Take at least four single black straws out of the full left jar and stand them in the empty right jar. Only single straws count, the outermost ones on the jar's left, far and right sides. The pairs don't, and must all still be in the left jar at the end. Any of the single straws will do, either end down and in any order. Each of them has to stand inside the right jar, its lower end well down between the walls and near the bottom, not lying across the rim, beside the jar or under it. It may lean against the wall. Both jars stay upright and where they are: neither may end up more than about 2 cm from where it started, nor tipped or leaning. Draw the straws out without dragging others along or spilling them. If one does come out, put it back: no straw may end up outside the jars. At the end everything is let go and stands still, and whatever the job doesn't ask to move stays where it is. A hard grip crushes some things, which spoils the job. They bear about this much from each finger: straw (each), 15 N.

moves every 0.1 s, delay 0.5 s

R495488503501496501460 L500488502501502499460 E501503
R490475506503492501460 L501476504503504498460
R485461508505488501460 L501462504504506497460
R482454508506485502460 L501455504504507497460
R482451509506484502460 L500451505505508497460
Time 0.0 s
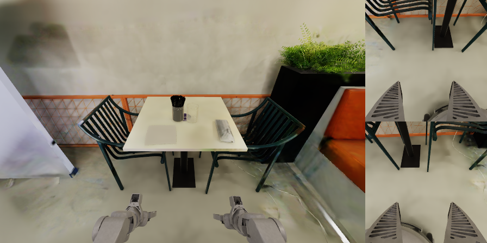C534 R556721347497587549600503500119e552612231 L448718348500588548600500500119e436612230 E500533

R482451509506484501476 L501451505505508497475
R481450509506484502491 L500452505505508497490
R481450510506484502500 L501451505505508497500
R482449512506484501500 L501451505505508497500
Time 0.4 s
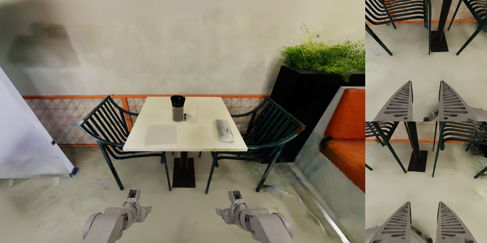C534 R550706352487583554599505515043e559613228 L449704350507585552600497492043e431611227 E500533

R481448513506484501500 L502451505505509497500
R481447513507484502500 L501451506505509497500
R481447514507483502500 L501451506505508497500
R483446515507484501500 L502450507506508497500
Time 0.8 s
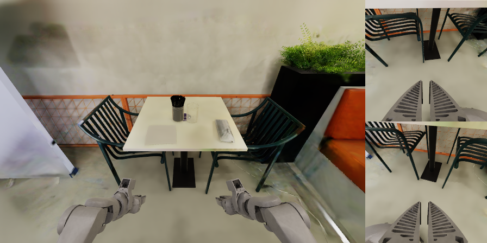C534 R541684356471578556592506540017e573612229 L449681354518580558598493480017e421607225 E500533

R484444517508484501500 L503448508506508497500
R483445516508484502500 L503449508505508497500
R483445517508484502500 L503449508505509496500
R482444517508485502500 L502448508506509496500e476483510
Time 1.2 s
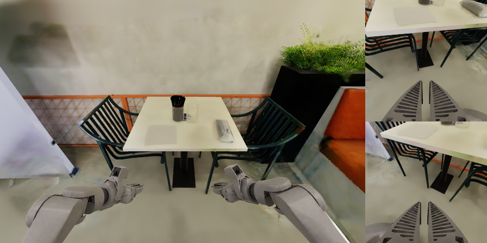C534 R532663359455572553580505560017e585610237 L450661356529574561594490468017e412603225 E500533

R483445517508485502500 L501448508506508497500
R482446515507484502500 L501448509506508498500
R482446515507484501500 L502448509506508497500
R482444516508484501500 L502448508506508497500
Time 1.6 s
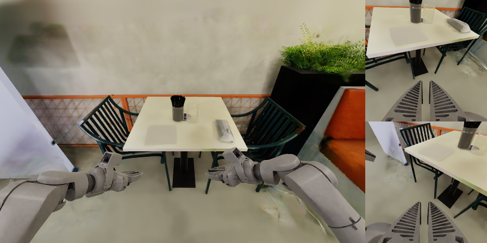C534 R525642364442565548564501577017e595605249 L451641359540568562589487457017e404598228 E500533

R482443516508484502500 L502449508506508497500e480479515
R486454514507488502500 L501459507504507498500e482480512
R490464512505491501500 L498469507504505499500
R494481505502495501500e506487514 L500483504502502499500
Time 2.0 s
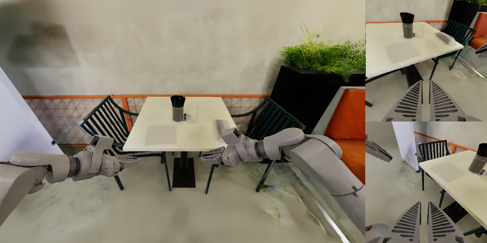C534 R518625368431560540548496588017e600600262 L451623361548561562584488447017e397592232 E500533

R499490504e507492505 L500493502
R502499502
hold
hold
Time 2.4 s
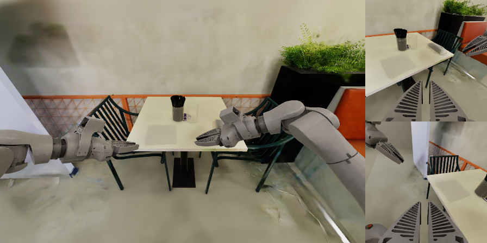C534 R512608372423556532532490594017e602594274 L451607364556556561578488439017e392587237 E500533

hold
hold
hold
B505500501
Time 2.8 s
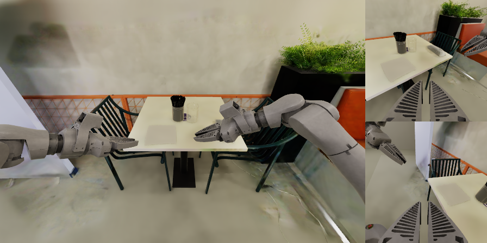C534 R511605373422555531530489595017e603591278 L451605364557555561578488438017e391586239 E500533

B510499501
B515499500
B519499500
B521498500
B522498500
B522498500
B522497500
B522497500
B522497500
B522497500
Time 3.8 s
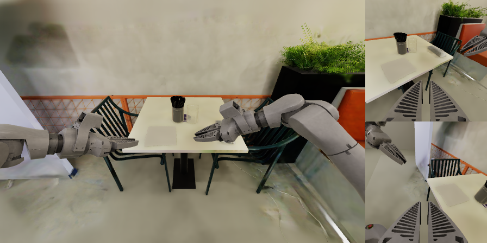C534 R513606372423555533532489594017e603592275 L453606365558555560577488437017e390587240 E500533

B522497500
B522497500
B522497500
B522497500
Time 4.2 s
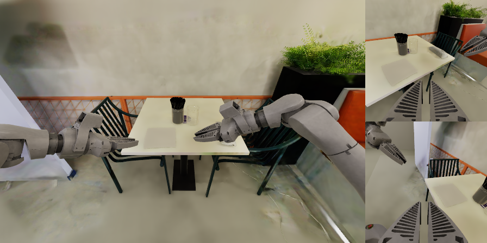C534 R514602371423555532531489594017e605588275 L454602363557555561578488438017e393583237 E500533

B522497500
B522497500
B521496500
B521496500
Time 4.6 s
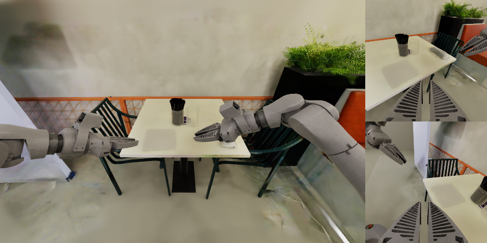C534 R511603373422555531530489595017e603588278 L451603364556555562578488439017e391583237 E500533

B521496500
B522497500
B522497500
B522497500
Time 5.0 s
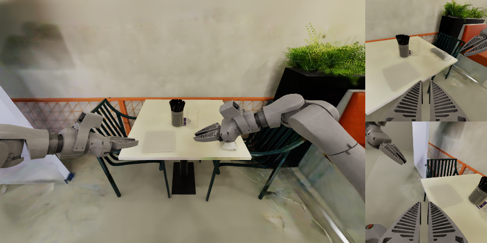C534 R511597370423555532531489594017e603582273 L451597361557555561578488438017e390577235 E500533

B522497500
B522497500
B522497500
B522497500
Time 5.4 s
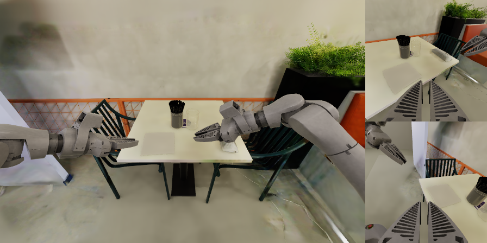C533 R513601373423555533532489594017e603587276 L452601366558555560577488437017e390582241 E500533

B522497500
B522497500
B522497500
B522497500
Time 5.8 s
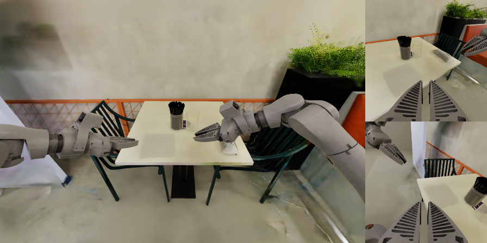C533 R512601372423555532531489594017e603587276 L452601364557555561578488438017e391582238 E500533

B522496500
B522496500
B521496500
B521497500
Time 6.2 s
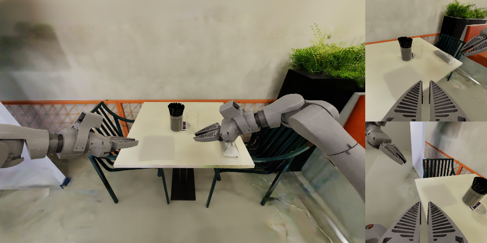C534 R513602375423555532531489594017e605588279 L453602367557555561578488438017e392583241 E500533

B521497500
B522497500
B522497500
B522497500
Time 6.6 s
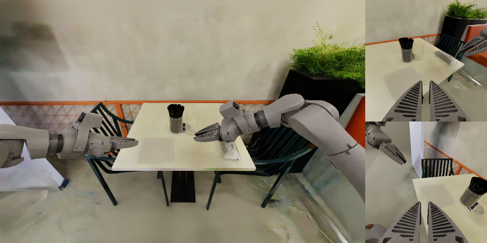C534 R517603370423555532531489594017e608589273 L457603362557555561577488438017e395584236 E500533

B522497500
B522497500
B522497500
B522497500
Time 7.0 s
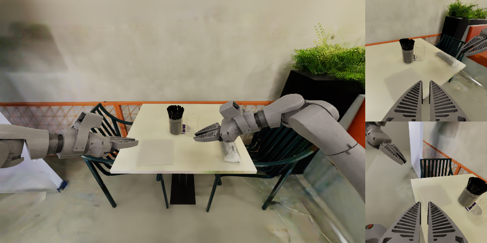C534 R513601372423555532531489594017e605587276 L453601364557555561578488438017e392582238 E500533

B522497500
B522497500
B522496500
B522496500
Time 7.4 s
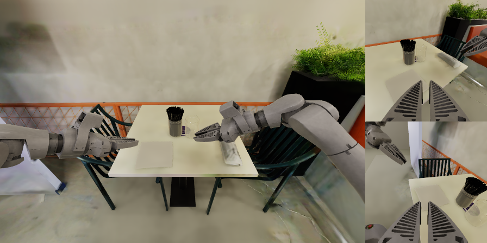C534 R510604370423555532531489595017e602590275 L450604362557555561578488438017e390585236 E500533

B522496500
B522497500
B521497500
B521497500
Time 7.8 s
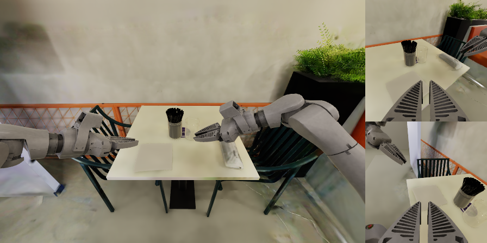C533 R515601375423555532531489594017e606587279 L455601367557555561577488438017e393582241 E500533

B521497500
B522497500
B522497500
B522497500
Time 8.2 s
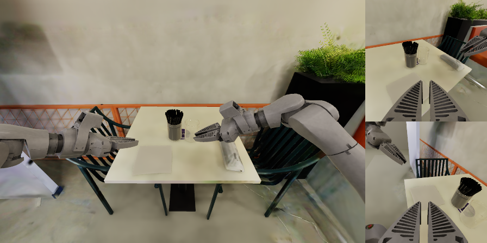C534 R514603374423555532531489594017e605589278 L454603366557555561577488438017e393584240 E500533

B522497500
B522497500
B522497500
B522497500
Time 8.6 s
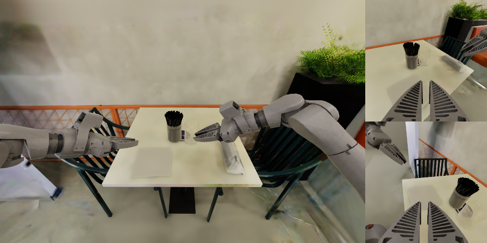C533 R513600372423555532531489594017e604586276 L453600364557555561577488438017e391581239 E500533

B522496500
B522496500
B522496500
B522497500
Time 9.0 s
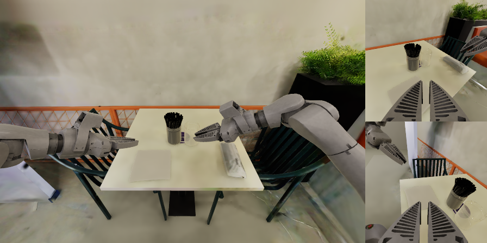C534 R512601372423555532531489594017e603587276 L452601364557555561578488438017e391582238 E500533

B522497500
B522497500
B521497500
B521497500
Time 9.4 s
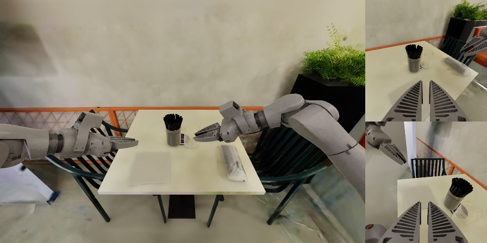C534 R517599370423555532531489594017e607585273 L457599362557555561577488438017e395580236 E500533

B521497500
B522497500
B522497500
B522497500
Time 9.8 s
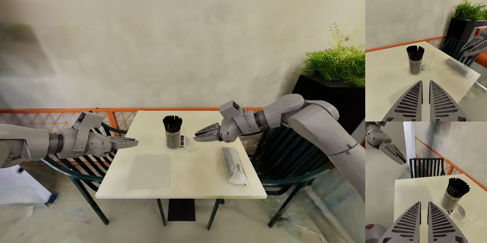C534 R513603373423555532531489594017e604588276 L453603364557555561577488438017e392583239 E500533

B522497500
B522496500
B522496500
B522496500
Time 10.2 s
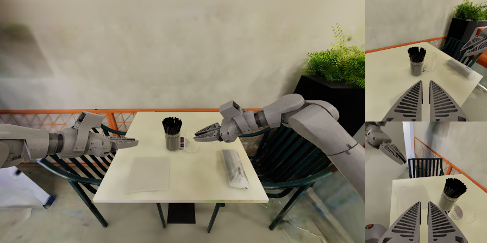C534 R512600371423555532531489594017e604586275 L452600363557555561578488438017e391581237 E500533

B522497500
B522497500
B522497500
B522497500
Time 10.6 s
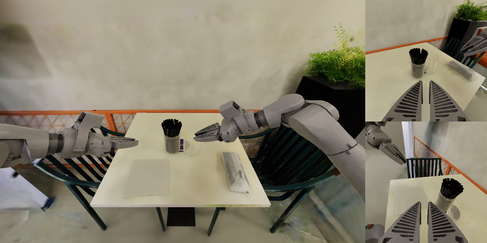C533 R512600373423555532532489594017e602586276 L452600365557555560577488438017e390581240 E500533

B522497500
B522497500
B522497500
B521497500
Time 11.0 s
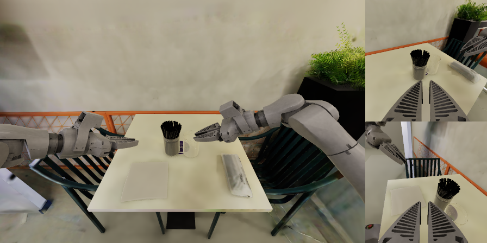C534 R513602373423555533532489594017e604587276 L453602365558555560577488437017e391582240 E500533

B521497500
B521497500
B522497500
B522496500
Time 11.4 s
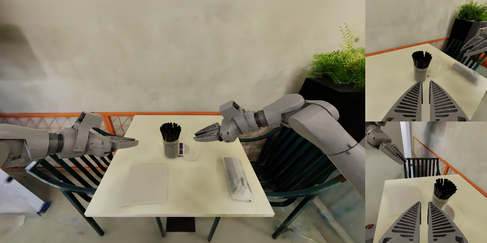C534 R511599373423555532532489594017e602585276 L451599365557555561577488438017e389580240 E500533

B522496500
B522496500
B522497500
B522497500
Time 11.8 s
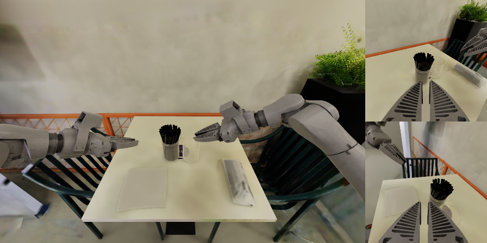C534 R513601371422555531530489595017e605587276 L453601363557555561578488438017e393582236 E500533

B522497500
B522497500
B522497500
B522497500
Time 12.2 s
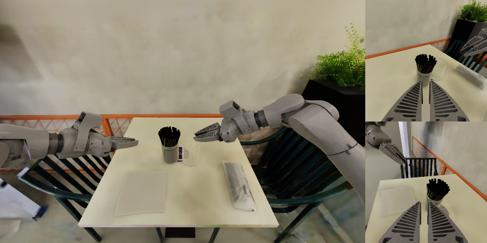C534 R515598375423555532531489594017e606584279 L455598367557555561577488438017e393579242 E500533

B522497500
B522497500
B521497500
B521497500
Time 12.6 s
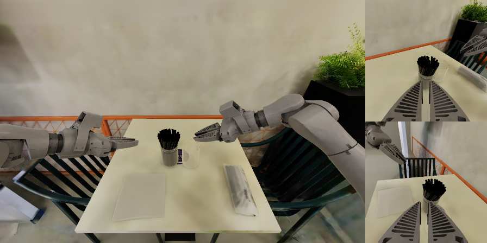C534 R512601373423555532532489594017e603587276 L452601365557555560577488438017e390582240 E500533

B521496500
B522496500
B517497500
B512497500
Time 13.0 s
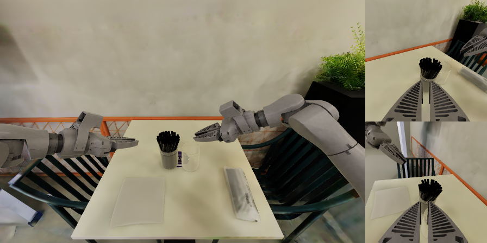C534 R509602374423555532531489594017e600588278 L449602366557555561577488438017e388583240 E500533

B507498500
hold
hold
hold
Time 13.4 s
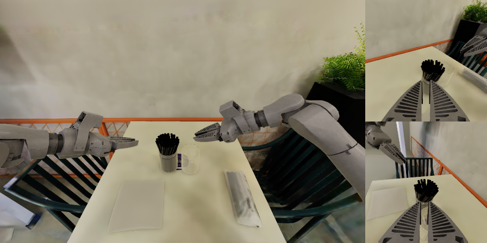C534 R513602375423555532531489594017e604587279 L453602367557555561578488438017e391582241 E500533

hold
R496505503498501502500e495504500
R487518509492504508500e483512501
R475534512484507514500e469520501
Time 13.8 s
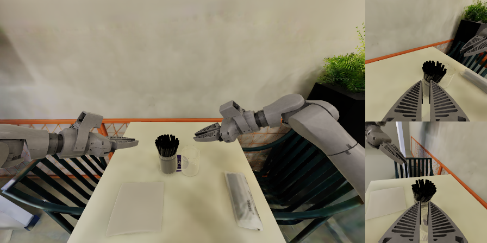C533 R512600371422555531530489595017e603586276 L452600363557555561578488439017e392580236 E500533

R465546508479508516500e461523501
R462547503479507514500e461521500
R471534498485504510500e471514499
R485516497493502505500e486507498
R495505498
R498502498
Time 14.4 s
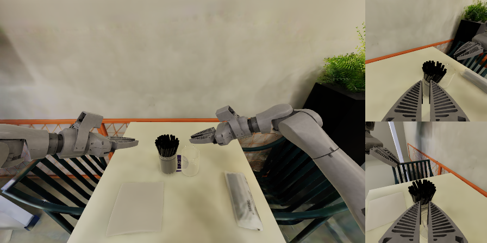C533 R503613376417547528539515591017e594591277 L452600363557555561578488439017e392580236 E500533

R498502498
R498502498
R498502498
R499502498
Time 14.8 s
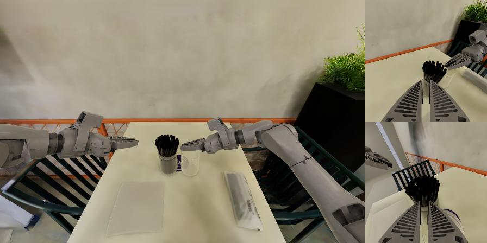C533 R498619376414544527540525588017e587595277 L452600363557555561578488439017e392580236 E500533

R500502498
R500501499
hold
hold
hold
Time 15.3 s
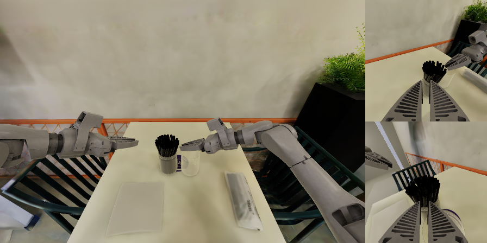C533 R497619376414544526540526588017e587595277 L452600363557555561578488439017e392580236 E500533

R495499503
R490499506
R488497509
R488496510
R493497507
R498497504
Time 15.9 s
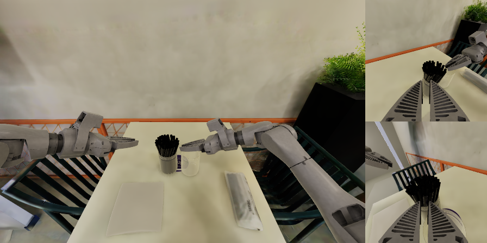C533 R497620376414544526540526588017e586595277 L452600363557555561578488439017e392580236 E500533

R500499504
R500499503501500499491
R501499503501500499491
R501499503
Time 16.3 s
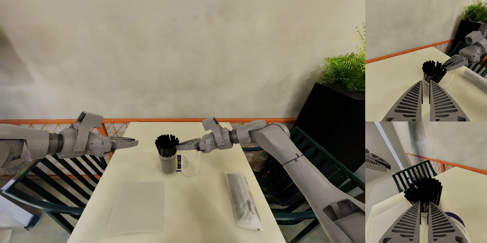C533 R492619378414544526540527588017e584595279 L452600363557555561578488439017e392580236 E500533

R501499502
R501500502
hold
R502493502
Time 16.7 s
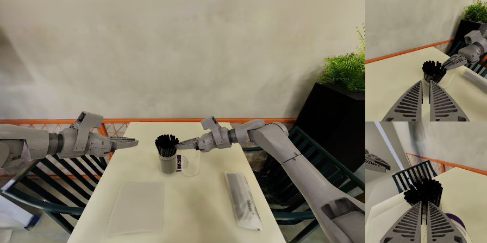C533 R491619378414544526540527588008e583595280 L452600363557555561578488439017e392580236 E500533

R503488502
R508472505
R512458507
R516447509
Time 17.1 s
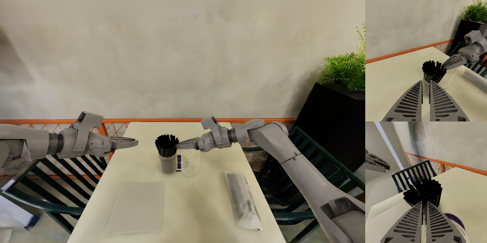C533 R492619379414545526540526588008e584594280 L452600363557555561578488439017e392580236 E500533

R517443509
R518443510
R517444509
R522453507
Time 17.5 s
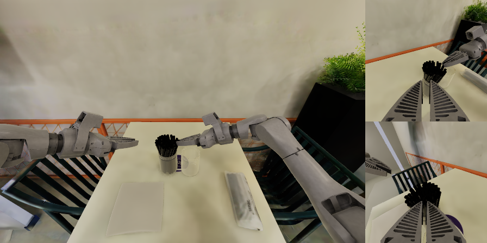C533 R494610380415545526540526588008e585591284 L452600363557555561578488439017e392580236 E500533

R527461505e524474511
R519479503e519483504
R510494504
hold
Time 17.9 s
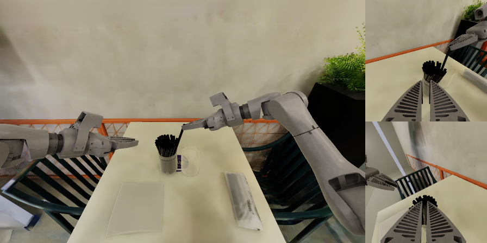C533 R500589383414545526540526588008e589583292 L452600363557555561578488439017e392580236 E500533

hold
hold
R498496496503498498500e504497500
R496492487509493491500e512489502
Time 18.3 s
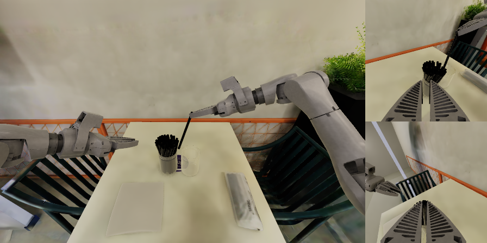C533 R507580384415545526540526588008e594576296 L452600363557555561578488439017e392580236 E500533

R495487475516489484500e520479503
R498487470519487480500e525474502
R500493470517487481500e524474501
R503496480511491487500e517480501
R503496493506497494500e508490500
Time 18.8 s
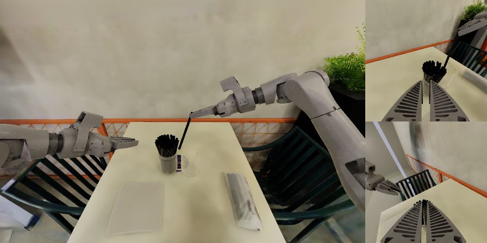C533 R506580382416548524538520590008e597574296 L452600363557555561578488439017e392580236 E500533

R502497499
hold
hold
hold
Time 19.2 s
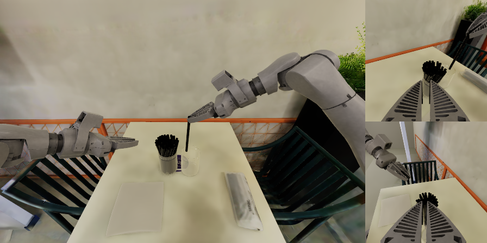C533 R505578370425562523523493597008e604567296 L452600363557555561578488439017e392580236 E500533

hold
R501510503e500505497
R501537506e500517487
R500568506e500531474
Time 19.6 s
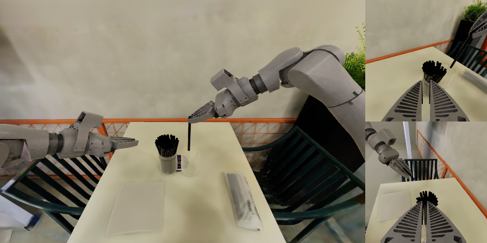C533 R505577370426563524523490597008e605567295 L452600363557555561578488439017e392580236 E500533

R500588499e500538465
R500586491e500534464
R499563488e501523473
R499531491e500510487
R500510496
R500503499
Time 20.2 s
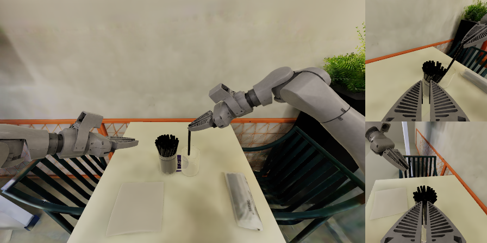C533 R506597373426562525523489597008e606574289 L452600363557555561578488439017e392580236 E500533

hold
hold
hold
hold
